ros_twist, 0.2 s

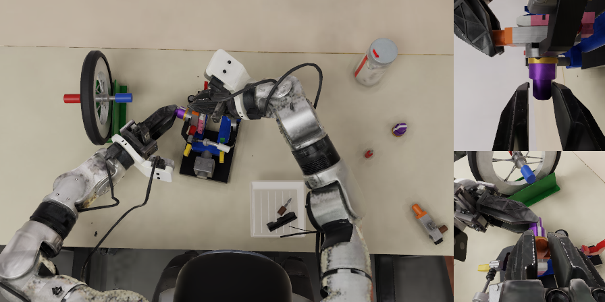R 356 72 133, 10 84 -54, 91 -30 -30, 12. L 350 118 94, 75 -65 -14, -13 6 -99, 15. Camera 72 8 938, 25 1 -97, 5 -100 0

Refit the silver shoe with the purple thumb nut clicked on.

right_twist: {linear: {x: 0.000, y: 0.000, z: 0.000}, angular: {x: 0.00, y: 0.00, z: 0.00}}
right_gripper: {position: 0.000}
left_twist: {linear: {x: 0.002, y: 0.003, z: 0.004}, angular: {x: 0.21, y: 0.66, z: 0.00}}
left_gripper: {position: 0.000}
